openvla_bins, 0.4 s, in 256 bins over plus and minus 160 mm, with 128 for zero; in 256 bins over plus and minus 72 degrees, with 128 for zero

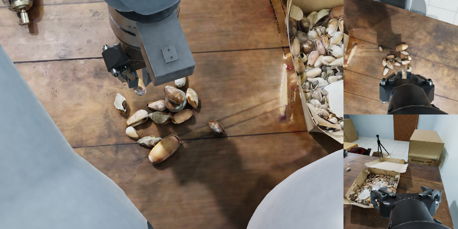R 459 -77 790, -32 -51 80, 93 -32 17, 103. L -44 -42 840, -7 33 94, -93 31 -18, 13. Camera 850, 7 -33 -94

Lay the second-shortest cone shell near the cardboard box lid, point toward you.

128 128 128 128 128 128 255 130 126 129 129 125 121 17
